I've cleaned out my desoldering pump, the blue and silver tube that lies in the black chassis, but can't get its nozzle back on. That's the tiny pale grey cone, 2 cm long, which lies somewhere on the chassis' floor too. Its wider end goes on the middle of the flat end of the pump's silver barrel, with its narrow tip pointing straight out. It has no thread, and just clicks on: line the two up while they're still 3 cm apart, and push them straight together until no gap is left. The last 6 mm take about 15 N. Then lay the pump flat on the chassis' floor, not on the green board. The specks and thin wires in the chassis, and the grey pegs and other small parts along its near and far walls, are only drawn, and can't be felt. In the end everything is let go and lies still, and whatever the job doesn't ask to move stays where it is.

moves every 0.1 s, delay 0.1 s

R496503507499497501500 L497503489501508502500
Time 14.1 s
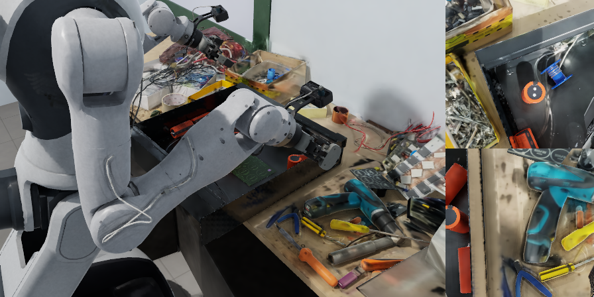C536 R553648456566561544556498417121e448639393 L502641566577559524530499405121e387635522

R493505513497494503500 L494506478502516503500
R491507517496492503500 L491508475502519504500
R492506518497492502500 L490508475502519504500
R491507517497493503500 L491508475503518504500
R491506517496493503500 L491508475503518504500
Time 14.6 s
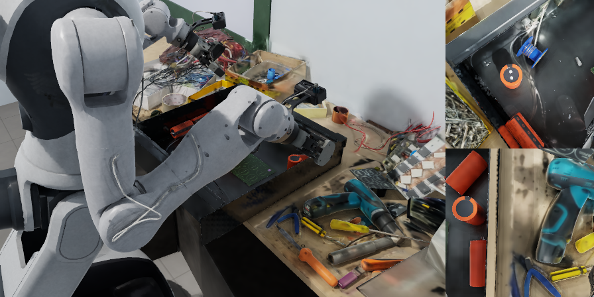C536 R550650463559566547565497424121e452639394 L499644555578563503502503400121e382634528

R492506518496492503500 L491508473502519504500
R492506518497492503500 L491508474502519504500
R492506517497493503500 L491509474503519504500
R491506517496493503500e516498498 L492508475503520504500e496491527
R491506517496492503500e518497497 L492508475502520504500e498489531
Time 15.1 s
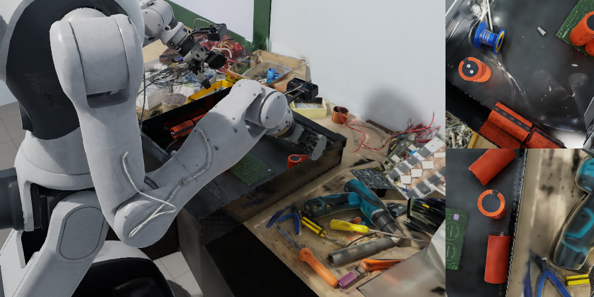C536 R545654471548572550574497433121e457639396 L494648541571568480468505406121e379631536

R492507516496492503500 L492509476503519504500
R492507516497492503500 L492509474503519504500
R492506517497492503500 L492507474503519504500e505486533
R491506517496493503500 L492507475503519504500e507482538
R491506518497493503500e519495500 L491508476503520504500
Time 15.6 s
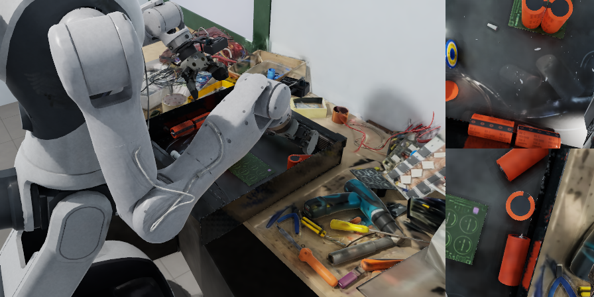C536 R541657479537578551582497443121e464638397 L489652528555573461437506422121e380626550

R491506518497492503500e521494498 L491508474502520504500
R494507514496492502500 L492508475502519504500e519486526
R496504509497496501500 L496504485502511502500e512484525
R495503509498496501500 L496504489503510502500
R494504511498495502500e516494498 L495505486502512502500
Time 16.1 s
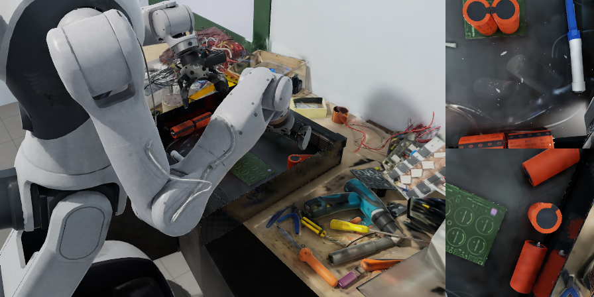C536 R537660486529581550588498452121e471636399 L485655517538578450417504444121e387619562

R494504511498495502500e519492496 L496505484501512502500e517488516
R499502504498498500500 L498503491501507501500e511485518
R499502504499498500500 L498503495502505501500
R498503505499498501500 L498503494501506502500
R497502506499498501500e515493495 L498502492500506502500e511492509
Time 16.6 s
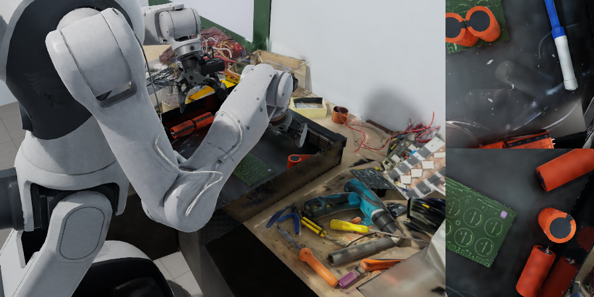C536 R535661490524583550590500457121e476634399 L483657512527580446410502457121e392615567

R497501506499497501500e517491493 L499501493501505501500e510490511
R500502502498497500500 L498502495501505501500
R499502503 L498502494501504501500
R497502504499498501500 L498502494501505501500
R498502503e513492494 L499501495500504500500e507491508
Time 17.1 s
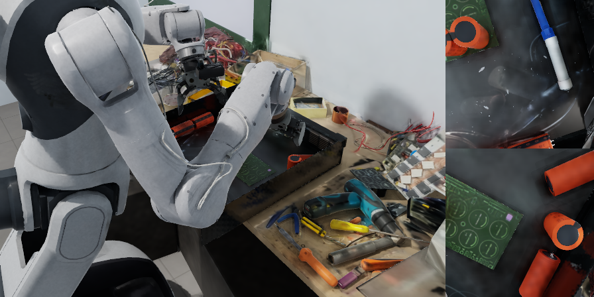C536 R534662492521584550592501460121e481632397 L482657508521581445406501466121e397613570

Re512492493 Le504491508
R502501497 L500501503
hold
hold
hold
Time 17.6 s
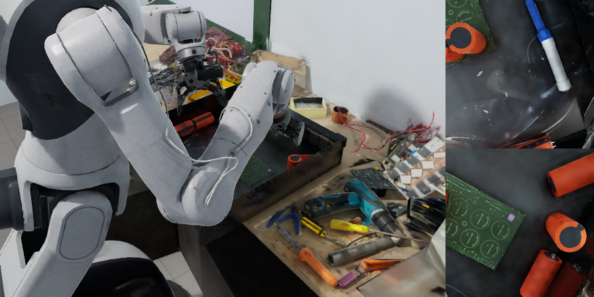C536 R534662492520585549592501461121e483630396 L482658507519581444405501468121e399611571

hold
R487499493499495500479 L507501506502506499483
R474499485499490500479 L514502512504512499483
R477501485499491500486 L514501511504511499489
R477502483498491500477e505488471 L515501511504511498481e531460523
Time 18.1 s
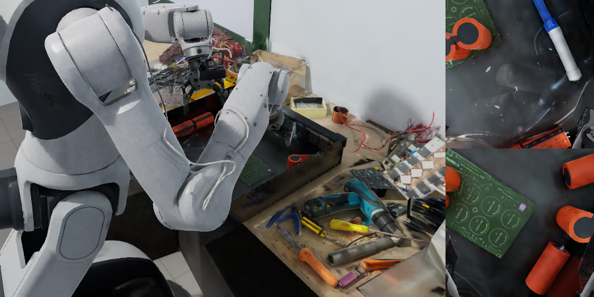C536 R527662490515585551595501470102e483630391 L485658511515582445403502477105e404608573

R473500481499490500480e507484466 L516502513504514498483
R480500482498491499487 L513503520507511498489
R478501482498491500477 L513503520507512498481
R472500481499489501479 L514503516505515499482e542440504
R477500484499492500486e504484475 L513502518506512499489
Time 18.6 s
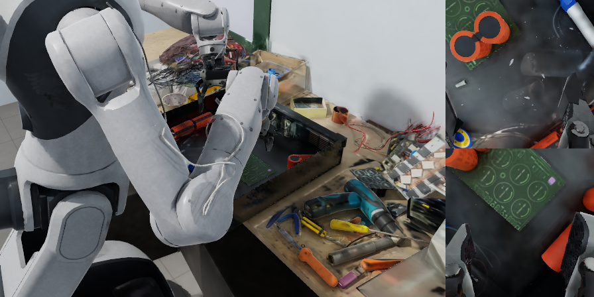C536 R515661482506586551599501487068e483625379 L492659515506584447400507499076e420586581

R478501485499491500477e506482477 L514502518507512499481
R472501483498488500479 L515504516506515499483
R480501488498492500487 L513502514506511499490
R478504496499491500489 L511504512506511499488
R471505500499487500491e506493497 L512507511506516499489e526487482
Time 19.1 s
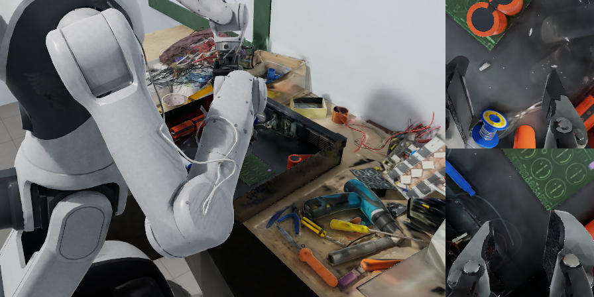C536 R503661476497586550600501503039e484619371 L500660522498589454403509521052e436569576

R466508509499485501494e509498506 L516509510507517498493
R470508516498485500500 L517512507506517497500
R482505512499492500500 L509508502503510499500
R482505515500492501500 L508509503504509499500e521488478
R477508519499489501500e510505521 L511511503505514498500e525487472
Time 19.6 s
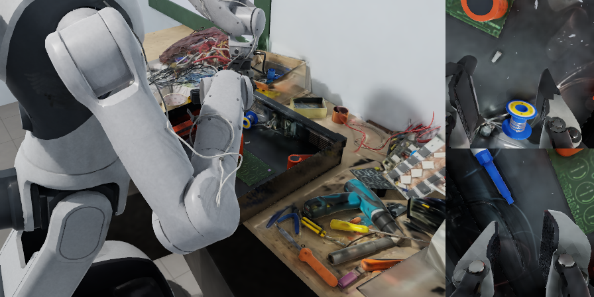C536 R490665481486587547597502524032e486620375 L506665525491592462412510546043e448566567

R481506516500491501500e512501517 L508508505506511499500
R482506516500491500500 L509509504505510499500
R478510519499488500500 L511511503505514498500
R481508516499491500500 L508510500504511499500
R484510516500492500500e510500519 L506513500504511499500e513504479
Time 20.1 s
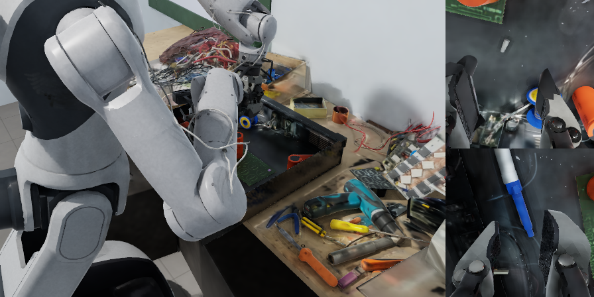C536 R479669489477588542591504542032e489623385 L511669527487595473424508565043e457564556

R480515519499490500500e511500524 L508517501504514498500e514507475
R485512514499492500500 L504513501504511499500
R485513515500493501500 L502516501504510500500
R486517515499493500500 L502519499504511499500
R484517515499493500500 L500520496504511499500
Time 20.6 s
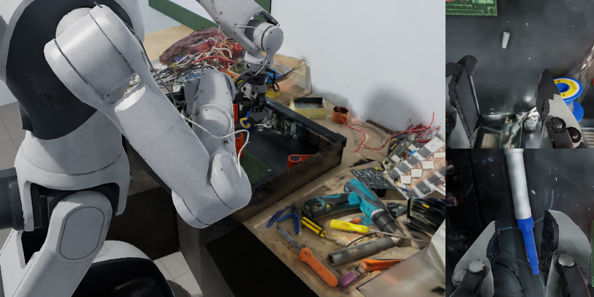C536 R471675496471588538584505554032e492624394 L515676528485597482439505579043e461567547

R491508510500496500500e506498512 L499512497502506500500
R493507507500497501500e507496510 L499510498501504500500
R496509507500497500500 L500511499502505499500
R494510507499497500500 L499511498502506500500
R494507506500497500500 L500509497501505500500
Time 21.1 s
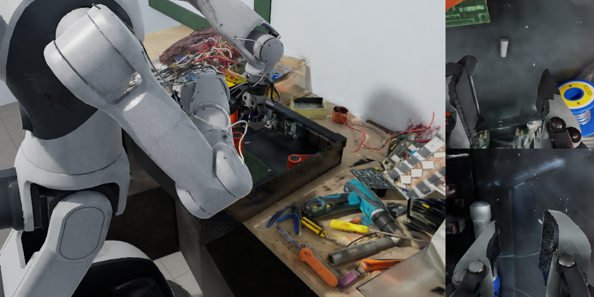C536 R466680501468588535580505560032e492625400 L515682527485598488449503586043e463571543

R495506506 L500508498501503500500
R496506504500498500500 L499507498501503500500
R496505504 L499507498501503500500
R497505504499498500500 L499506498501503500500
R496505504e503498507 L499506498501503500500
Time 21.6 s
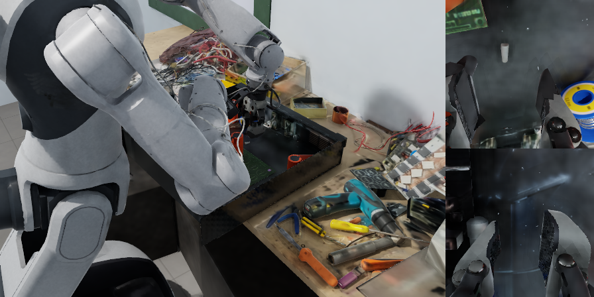C536 R464683503467588534578505563032e492626403 L515685527485598491454501589043e464573540

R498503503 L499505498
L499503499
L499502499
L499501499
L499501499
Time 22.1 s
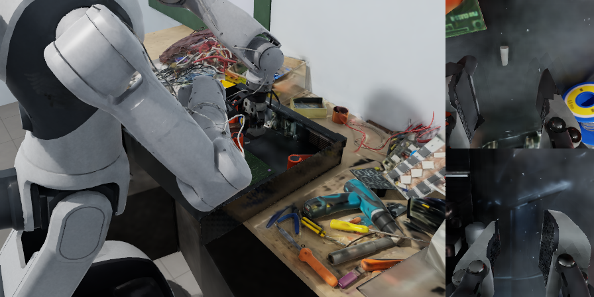C536 R463684504466588533577506564032e492626405 L515686527485598492456500590043e464574539

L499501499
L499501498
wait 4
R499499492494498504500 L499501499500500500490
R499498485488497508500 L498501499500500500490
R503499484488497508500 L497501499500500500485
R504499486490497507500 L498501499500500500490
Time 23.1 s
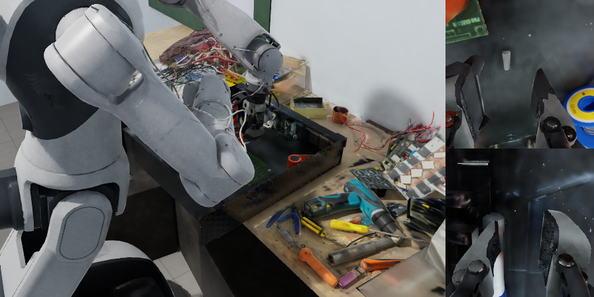C536 R462684500458588522574519565032e494624407 L515686526484598492457501590033e464574539

R503500488492498505500e517485509 L500500500500500500494
R502501492494499504500e518483508
R504502490494498502500
R504502491495498502500
R501502493496498502500
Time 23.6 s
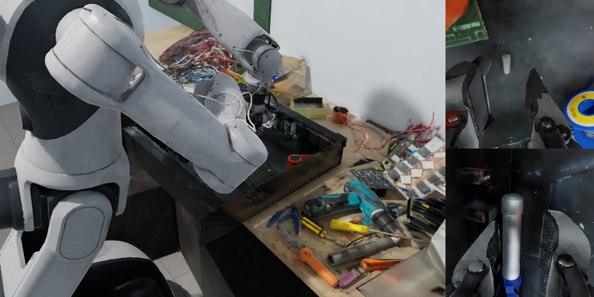C536 R462684494449586509569534563032e500619411 L514687526484598492457501590025e464574539

R500502493496499502500e512486506
R499501492496499502500e515483507
R504502493496499500500
R504502496
R502501499
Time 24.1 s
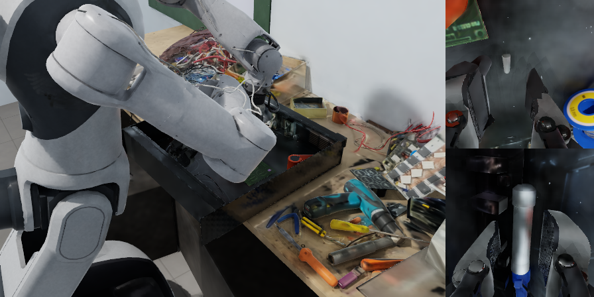C536 R462684491446584503567541562032e504615413 L514687526484598492457501590025e464574539

hold
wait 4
R499501499500502501494 L500502500
R499502499500504501494 L500505500
R499502499499504501500 L499507500
R499503499499504501500e505494499 L499508499
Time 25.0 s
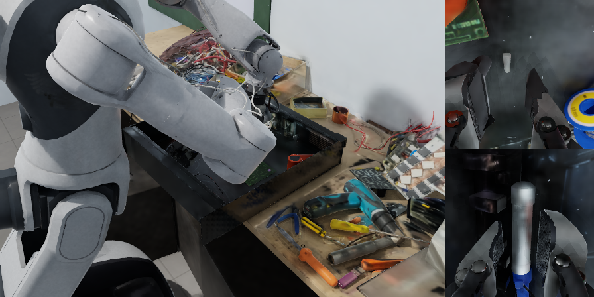C536 R462685491446584504568542560027e504615412 L515687526484598492456501590025e464575539

R498505499500504501500e505494498 L500508499
R501505497 L499506499
R499504498 L499505500
R498505499 L500505500
R498505498 L499505500
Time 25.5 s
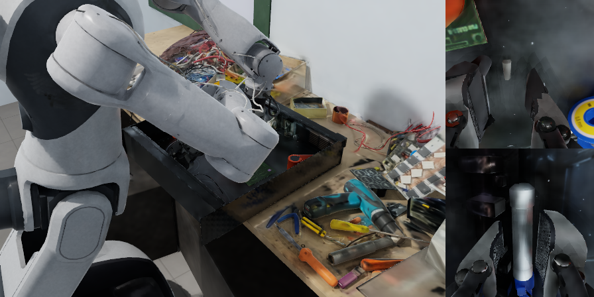C536 R461687490445583506570542557027e505613412 L515690526484598492456500590025e464578537

R498504498 L499504499
R499503499 L500503500
R499503499 L500503500
R499502499e503496501 L499503500
Re503496501 L499503499
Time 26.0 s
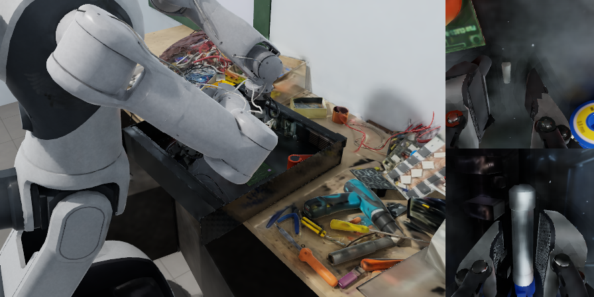C536 R460688490445583506570542557027e504614411 L515691526484598492456500590025e464579537

L499503499
L499503499
L499503500
L499503500
L500500500
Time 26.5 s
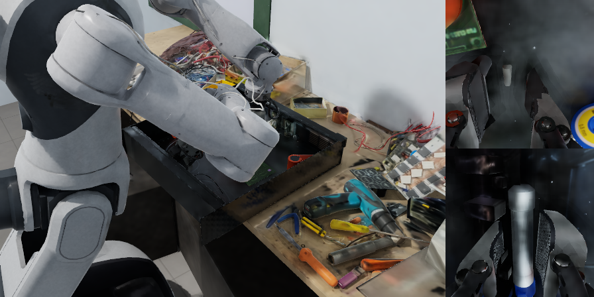C536 R460689490445583506570542557027e505613412 L515692526484598492456501590025e464580536

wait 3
R500501500500500500493 L500501500500500500493
R500501499500500500493 L500502500500500500493
R500501499500500500475 L500502500500500500478
R499501499500500500478 L499501500500500500482
R504490502501500499482 L498489500500498500493
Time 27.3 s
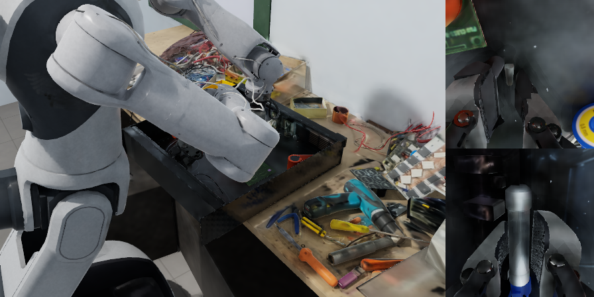C536 R461689490445583506570542557018e505613411 L515692526484598492456500590007e464579537

R510479504501500497482 L498477501500496500500
R517468505504501493482 L500467504501491500500
R519463503507501490490 L499464505501487500500
R521459499509501487490 L497462505501484499496
R523457497510502485490 L496461506501482499496
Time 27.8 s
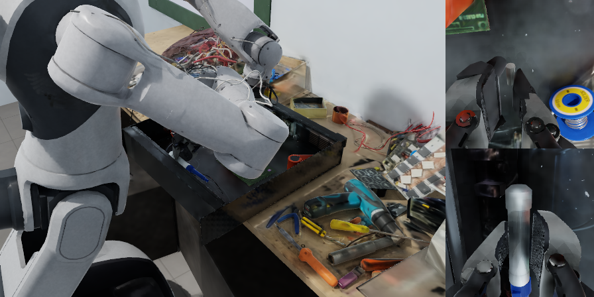C536 R466677490454588512575531558018e509608407 L513680527485599491444499583005e463569543

R514472498507501491490 L497476503500490500496
R505490499503500497490 L500491501
R502499500
Re503495501
Re503496501
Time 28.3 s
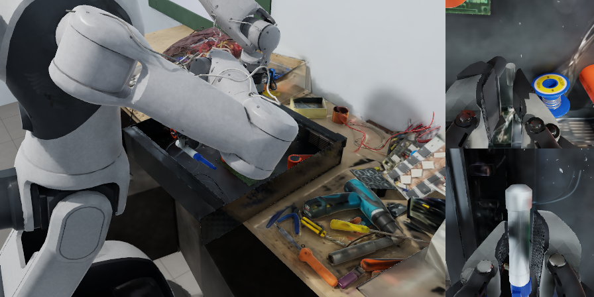C536 R471668490464591519579519559018e511603401 L513672528487599490435499576005e460562549

hold
hold
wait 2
R507494499504501493490 L497494501501492500496
R513489498508501487490 L494488501501485500496
R514487496510501485490 L494483501500482499496
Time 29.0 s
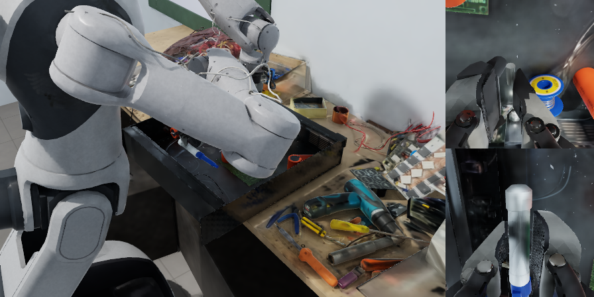C536 R473666490471593523580510559018e512602400 L511671528487599490429498570005e460560551

R514488495510501485490 L494483501500482499496e491483513
R513488495509501485490 L494483501500483499496e492480508
R514487495509502485490 L494484505502483500496
R514487495509501485490 L493484505502482500496
R513488495509501485490 L494484502501483499496
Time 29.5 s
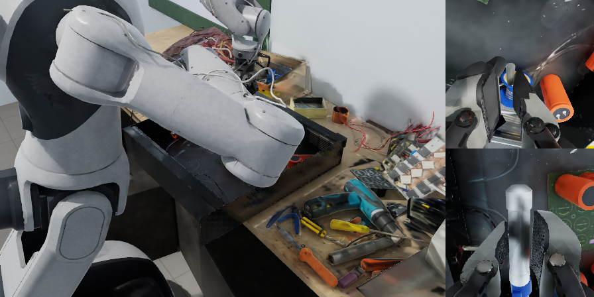C536 R481660489499591540580476555018e512599391 L508663529492599488410498543005e455553557

R513489496509502485490 L493484500501483500496e495473498
R513490496509502485490 L493485499501482500496e498469491
R513493498509501485490 L494487498503483499496
R514494500509501485490 L493489495502483499496
R513496501508501486490 L491490490501483499496
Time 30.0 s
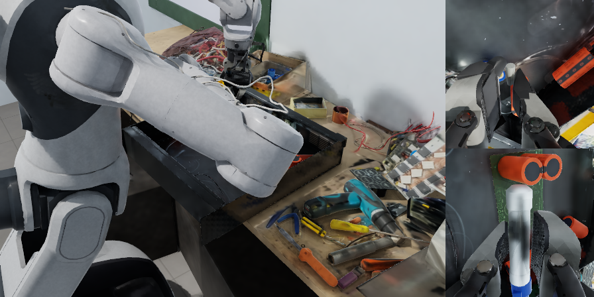C536 R490653489527579556570444545018e510598384 L503656527496599488401497512005e452542557

R513497502508501486490 L491491489502483499496
R514497503509502486490 L491491487502483500496
R515498503509502486490 L491491487502483499496
R515499503508502485490 L491492488502482499496
R514499503507501486490 L491492489501483500496
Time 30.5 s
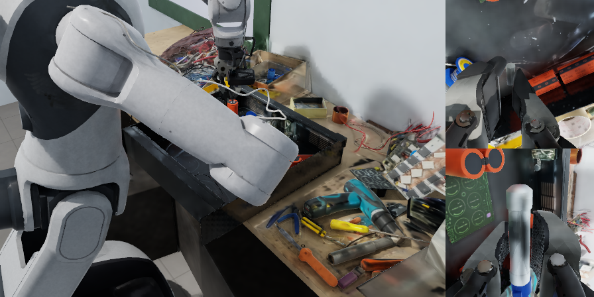C536 R499649491548557567551420531017e508600382 L499652521500599489402498479005e450534554

R507502502504500492490 L495495493501490500496
R506502503504501492490 L498496493501491499496
R507499505506501490490 L499497491501489499496
R505501504505501491490 L498496491501490500496
R502503502502500496490 L500498495501494500496
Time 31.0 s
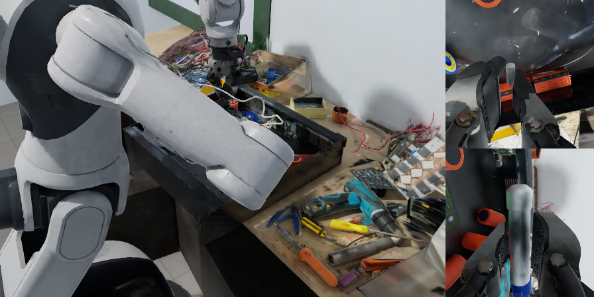C536 R504647493559538571535409520017e507603383 L496650516502600491409498459005e449531552

R500503503502500497490e494510500 L502499496501495499496
R501501505503500495490e492513501 L502499495501493499496
R501502505503501494490 L501499493501492500496
R500501506504501494490 L502499493501492500496e501504501
R500501506504501494490 L503499494501493499496e501504502
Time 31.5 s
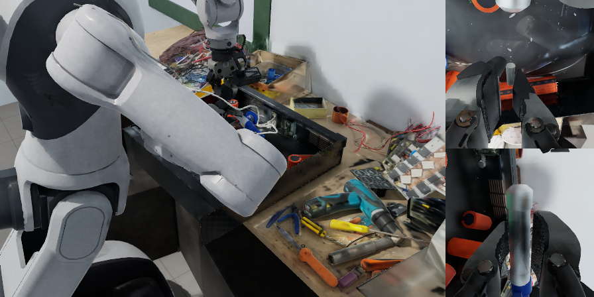C536 R506647495563528572526405515017e504608384 L496649513503600493414499448005e450530551

R499503503501500497490 L501500496499496499496
R498504501e496504498
R499502500e496503497
hold
hold
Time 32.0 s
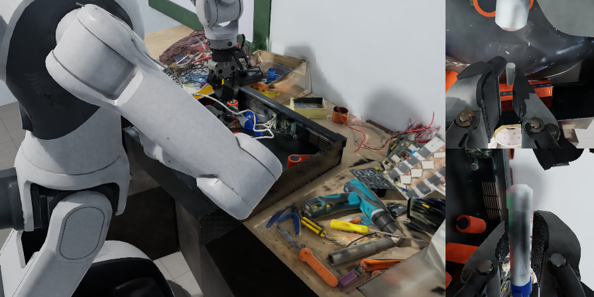C536 R505647496564524573523403512017e503610385 L496649512504600492417499445005e450531552

hold
hold
L502501501
L504500502
L504500500
L502500498
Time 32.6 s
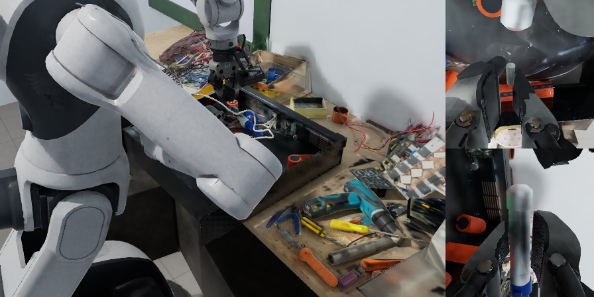C536 R505648496564524573522403513017e503610385 L497649512505600492417500444005e450531552

L501500496
L502500496
L502500495
L502500494
L503499494
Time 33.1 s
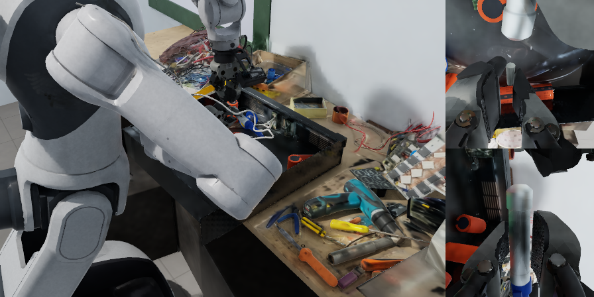C536 R505648496564524573522403513017e503610385 L498649510505600492417500444005e451532551

L503499494
L503500494
L503500495
L502500497
L501500498
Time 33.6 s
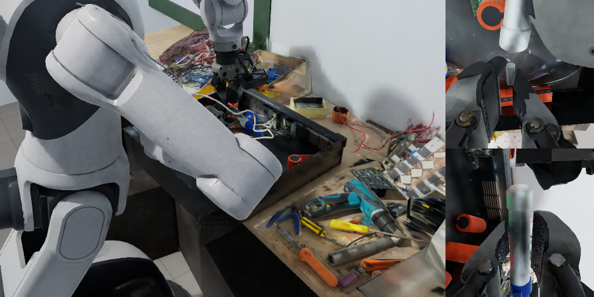C536 R505648496564524573522403513017e503610385 L499649508504600493417500444005e452532549

L501500498
L501500498
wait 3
L502499496
L504499492498500499496
L505499490496500498496
L505499489495500498496
R498500502 L505499489497500499496
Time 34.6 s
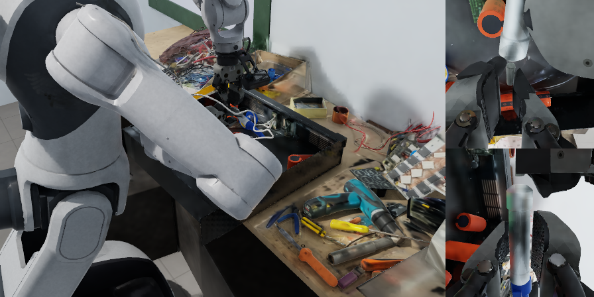C536 R506648495565525572522403513017e503610385 L500649506505599491417499444005e453533549

R497499502 L505499488
R497499503 L505498488
R496498504 L504497488
R496498504 L504497489
R496498504 L504498489
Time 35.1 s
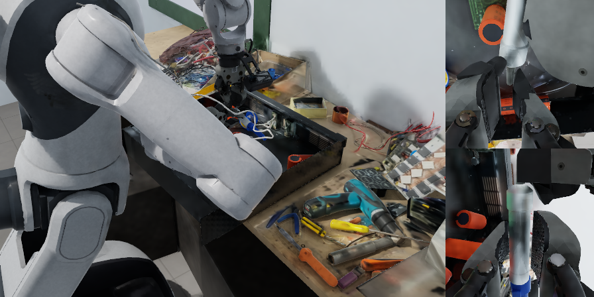C536 R507648495565525571522403513017e503610385 L502649505505599491417499444005e454534548

R495498504 L503498489
R495497504 L503497489497501499496
R495497505 L501497493497501499497
R494497505 L499497496497501499497
R494497505 L499497496
R494497505 L498498498
